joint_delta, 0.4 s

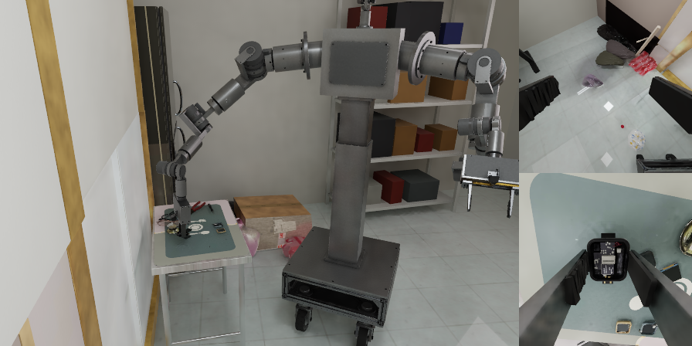R joints 126 -41 -129 -42 54 69 46, 550 -638 62, 3 -3 -100, -68 -73 0, 39. L joints 70 75 -86 -114 5 92 -16, 621 521 438, 72 0 -69, -1 -100 -1, 96. Torso joints 193. Base. Camera 1843 348 930, -85 -39 -34, -42 91 0

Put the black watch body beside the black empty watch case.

R372578474308512453655494 L500500500500500500500499 B500500500
